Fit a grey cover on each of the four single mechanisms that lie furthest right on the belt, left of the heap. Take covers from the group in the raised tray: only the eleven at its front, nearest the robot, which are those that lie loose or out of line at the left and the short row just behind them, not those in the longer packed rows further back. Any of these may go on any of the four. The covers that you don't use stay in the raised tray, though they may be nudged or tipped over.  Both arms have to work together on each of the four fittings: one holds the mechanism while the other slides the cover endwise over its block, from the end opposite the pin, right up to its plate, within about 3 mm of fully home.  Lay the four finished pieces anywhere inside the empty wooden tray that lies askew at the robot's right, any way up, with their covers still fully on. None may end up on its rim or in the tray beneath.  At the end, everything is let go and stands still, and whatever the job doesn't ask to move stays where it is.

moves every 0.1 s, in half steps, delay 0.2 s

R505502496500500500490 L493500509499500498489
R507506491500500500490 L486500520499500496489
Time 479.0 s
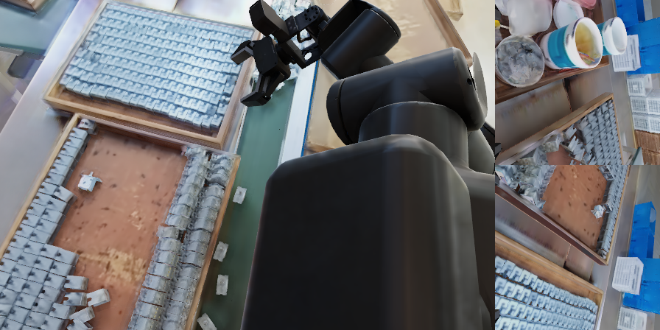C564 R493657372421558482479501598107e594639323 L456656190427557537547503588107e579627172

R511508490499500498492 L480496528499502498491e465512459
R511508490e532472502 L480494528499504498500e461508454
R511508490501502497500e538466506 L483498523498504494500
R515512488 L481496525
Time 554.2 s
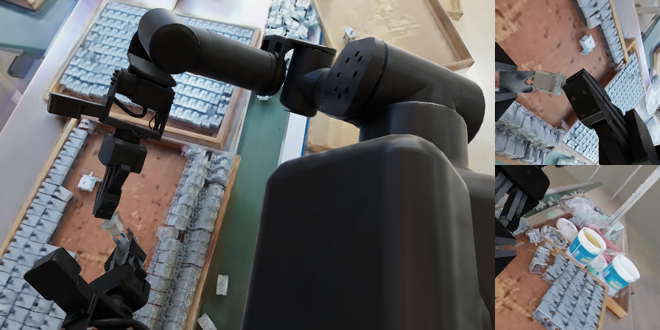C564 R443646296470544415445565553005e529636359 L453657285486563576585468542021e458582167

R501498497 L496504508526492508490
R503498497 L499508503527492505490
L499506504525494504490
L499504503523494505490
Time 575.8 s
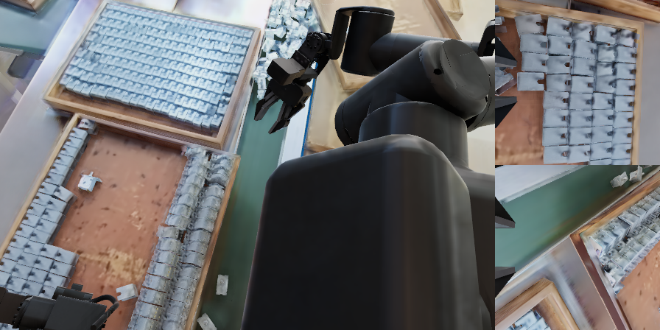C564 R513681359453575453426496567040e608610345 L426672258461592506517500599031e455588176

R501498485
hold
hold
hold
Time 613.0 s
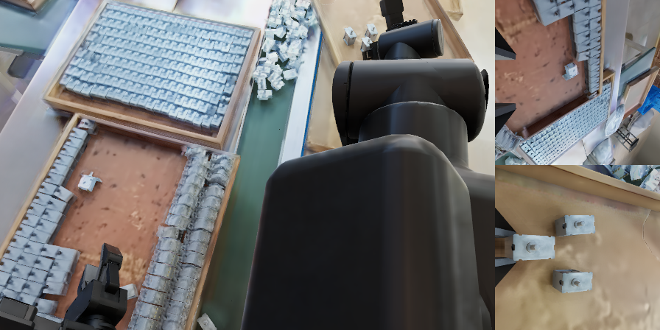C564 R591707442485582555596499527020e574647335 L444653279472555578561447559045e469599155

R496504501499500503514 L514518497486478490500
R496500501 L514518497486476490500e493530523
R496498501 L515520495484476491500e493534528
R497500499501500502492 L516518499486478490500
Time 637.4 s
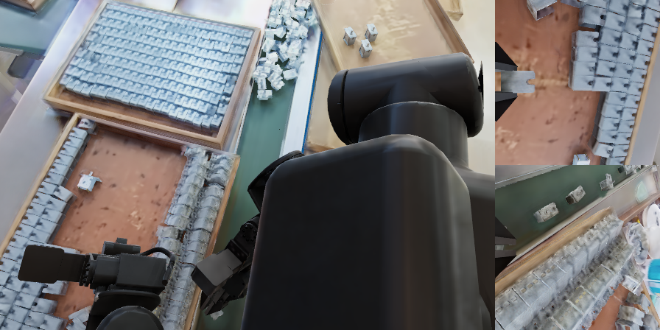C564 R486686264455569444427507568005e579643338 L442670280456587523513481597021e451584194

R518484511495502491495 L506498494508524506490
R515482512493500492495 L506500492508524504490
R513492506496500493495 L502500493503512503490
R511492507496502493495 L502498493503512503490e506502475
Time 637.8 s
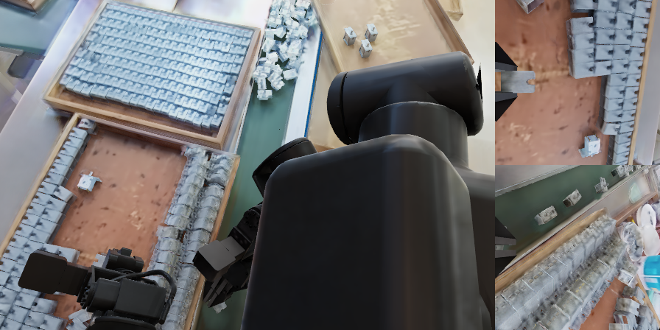C564 R488682267455569442429511569005e582641339 L443669279458584536531476592021e452582188

R513486508493502492495 L508498497508522504490e508500468
R510480511491502493495 L506500494508524506490
R511480513493502492495 L506500492508522506490
R511482513493502492495 L506498494508524504490
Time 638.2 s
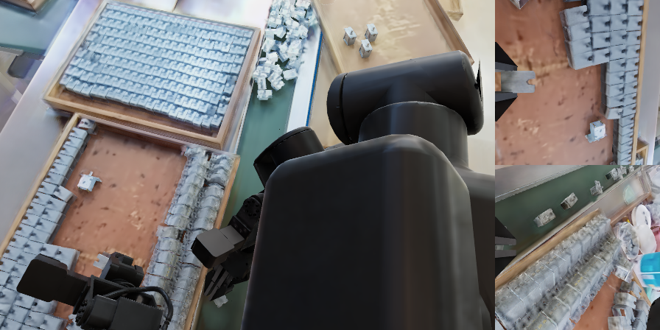C564 R488679269456568441430515569005e583641339 L443668278461581543541473587021e453581182

R508480512491502493495 L506498492506524506490
R508490506494502494495 L500500494504512505490
R508490504496502493495 L504502492503512503490
R510488505493502492495 L506498498505518502490
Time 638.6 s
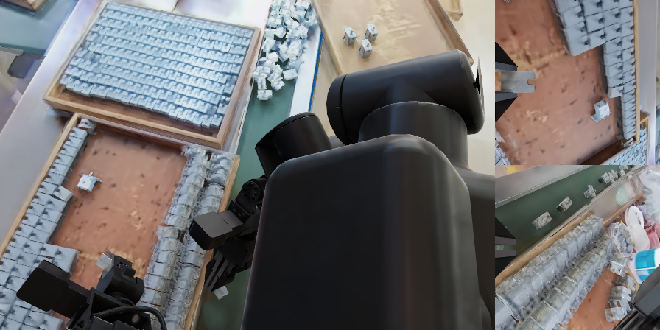C564 R489674273457567439432521570005e584640338 L444668277466576555557471577021e454579177

R505484509494502494495 L502500493506518504490e510502473
R509488507494502494495 L500500494506516504490e509506476
R508488504494500494495 L504500492505514502490
R508490504494500494495 L504496492505514502490
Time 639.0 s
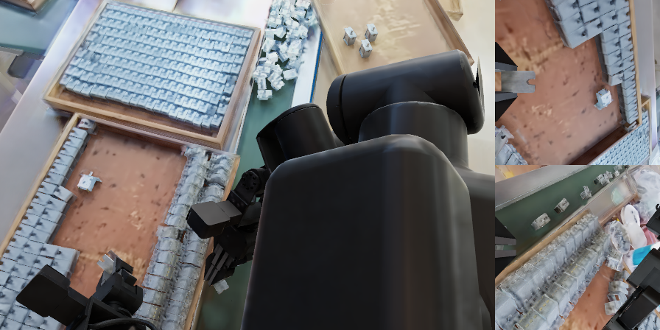C564 R489670275458566438433525570005e584641337 L445667277471573562567469568021e456578173

R506490504494500496495 L503496490503512503490
R508492504496502495495 L501496491503510503490
R509494501496502495495 L504496492503510501490
R508494499494500496495 L501498491503510501490
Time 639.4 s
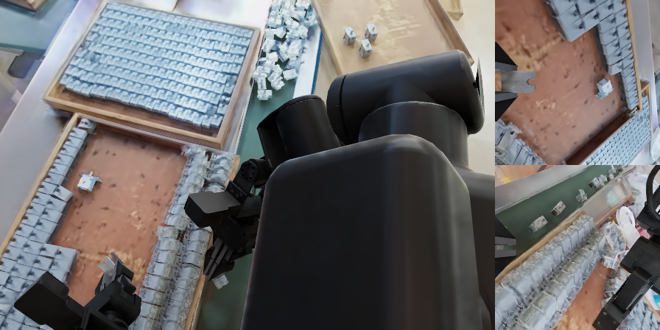C564 R489668277459565436435528570005e584641336 L446667276475570567573468560021e457577170

R508498499496498495495 L500498494503506501490
R508492504496500493495 L502494487503512503490
R506482506491502493495 L508486480506520506490
R504478511491502493495 L504482475508522506490
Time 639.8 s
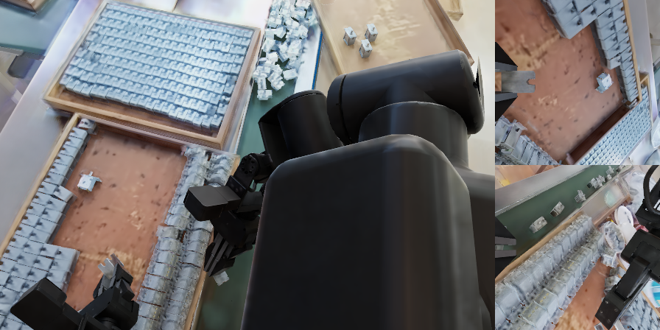C564 R489666278460565435436530570005e584642335 L446666274479568570578468554021e459576167

R504488507494502496495 L505490484505514502490
R502496499 L497498492
R508502493e500498506
R509504495e498498507
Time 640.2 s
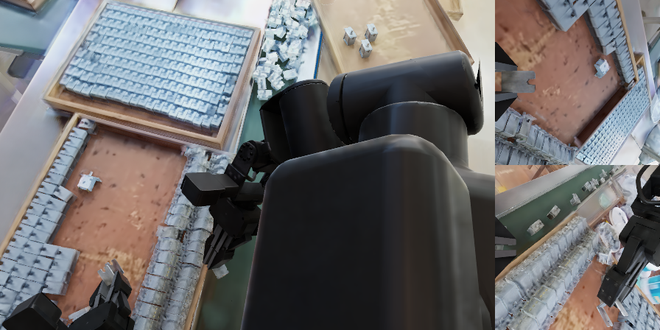C564 R489662280460563434437534570005e582643334 L447663271485564575584468544021e461575163

R506506500
R507506496
R506504494
R505502496
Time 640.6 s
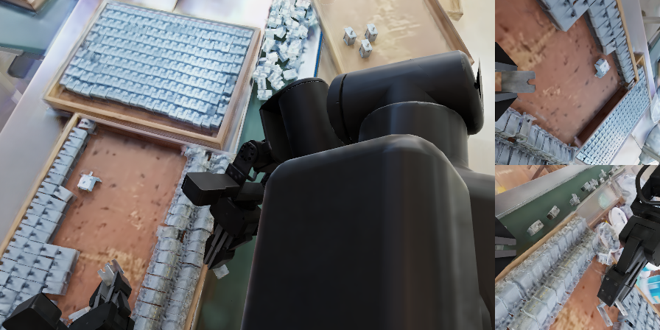C564 R489662280460563434438534570005e583643334 L447663271486564575584468543021e461575163

hold
hold
hold
hold
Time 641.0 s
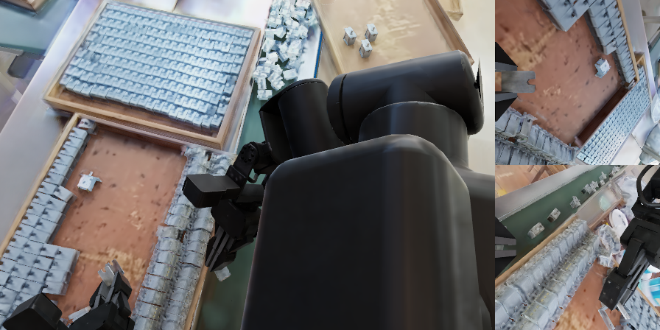C564 R490663279461563433438535570005e583643334 L447663271486564575584468543021e461575163

R499500498e492502503
R497498491498496501495e486504509
R492496482497490503495e475508515
R488492470496486506495e467508520
R488488460494484506495e460508526
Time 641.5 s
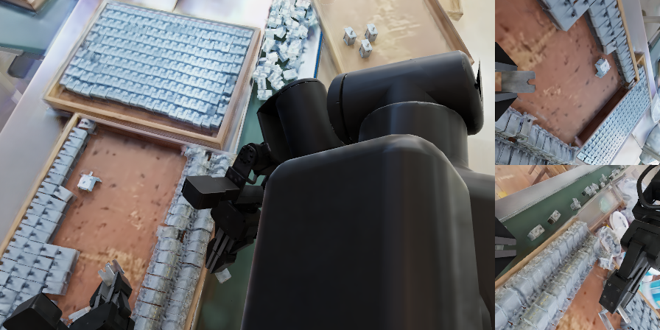C564 R490663279462563432437536569005e582643335 L447663271486564575584468543021e461575163

R487488456494482508495e454506533
R486488454493480509495e447504537
R489486451492478507495e440502542
R491486455491480505495e433498544
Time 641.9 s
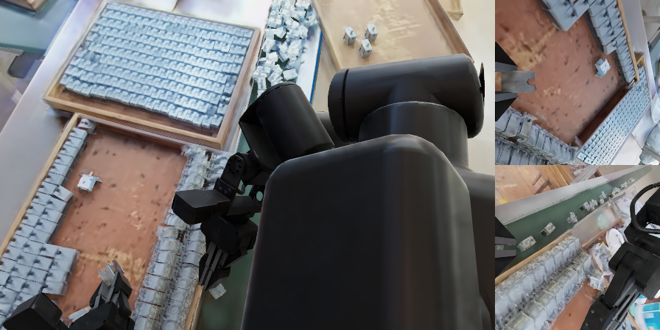C564 R488661270468558425427536559005e574644341 L447663271486564575584468543021e461575163

R490486459492482503495e430492548
R490488465493484498495e426486549
R487488475493486498495e425480551
R482490485494490496495e429472552
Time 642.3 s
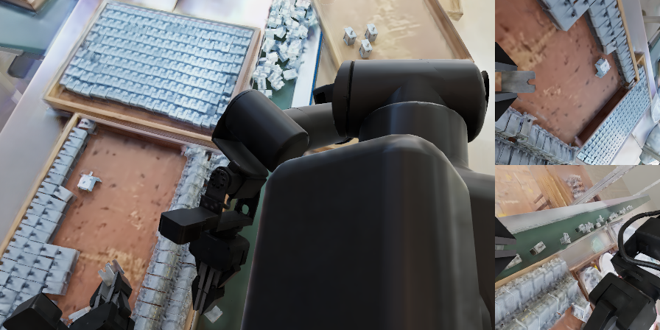C564 R487658261478552417420538546005e561643350 L447663271486564575584468543021e461575163

R480492496497494491495e429464552
R470492506498500488495e431458551
R462494517500506487495e437452549
R453494529503512484495e444448547
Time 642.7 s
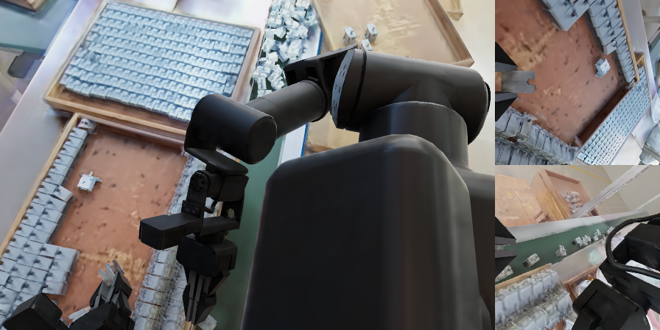C564 R484656258486549414420545539005e548637360 L447663271486564575584468543021e461575163

R443492539504516482495e449444543
R434490548504522482495e456440543
R428490556505526484495e465438540
R425490564505530484495e472438535
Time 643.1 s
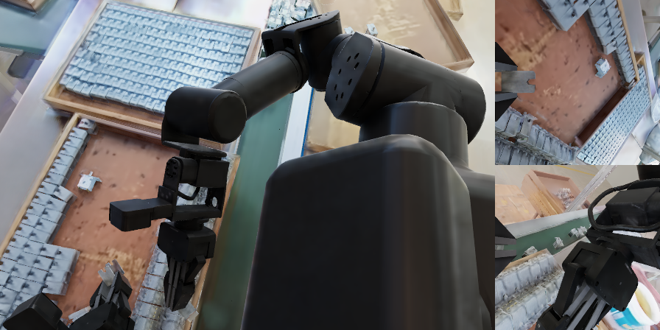C564 R475654263484551415431555546005e537627369 L447663271486564575584468543021e461575163

R422486569505532484495e479440531
R424486573505532484495e484444527
R426482574506532485495e489448523
R432482574506532485495e494452519
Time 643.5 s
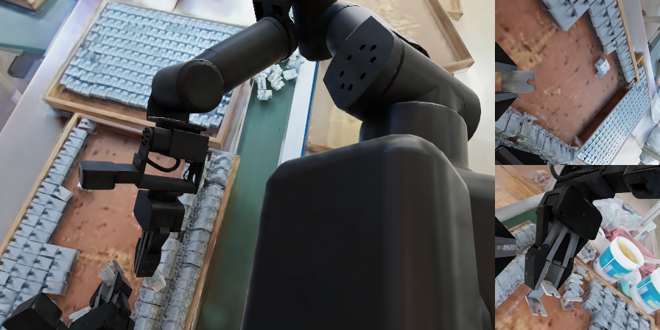C564 R460651276474556421450562560005e532615376 L447663271486564575584468543021e461575163

R441482569504530488495e498458518
R449484562503526490495e501466515
R461486552502520493495e501472510
R471488540501516496495e503480508
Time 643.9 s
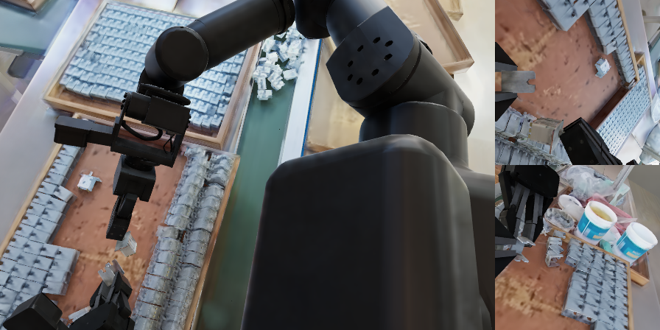C564 R448648290464561429471564571005e531606380 L447663271486564575584468543021e461575163

R484492522501510497495e502488506
R494496508e501496502
hold
hold
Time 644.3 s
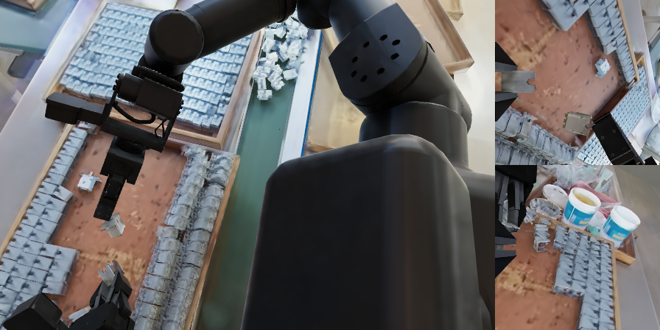C564 R443646297459562433479565573005e531603381 L447663271486564575584468543021e461575163

hold
hold
L507498508
L513494519
L519490525
